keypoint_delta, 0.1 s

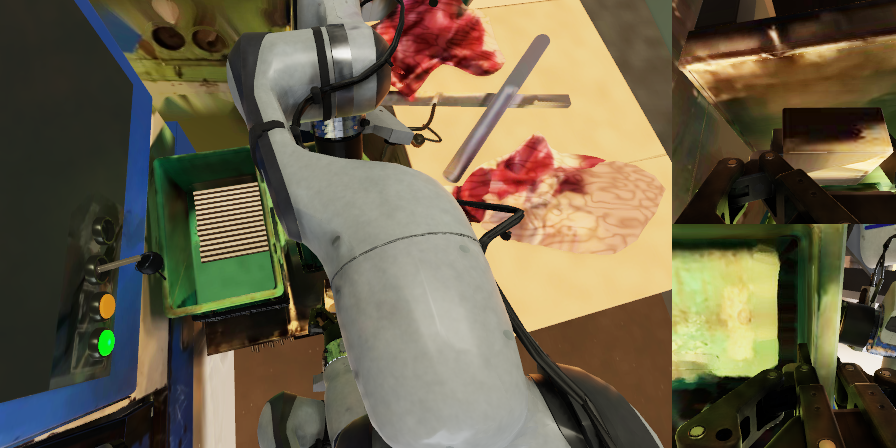R 72 585 197, 16 81 -56, 20 -58 -79, 12. L 83 817 53, 1 77 63, -100 1 0, 66. Camera 857, 9 95 29, 100 -10 0

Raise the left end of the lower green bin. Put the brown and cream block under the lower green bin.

R494497510501487480496500501 L506497513542499499460501497
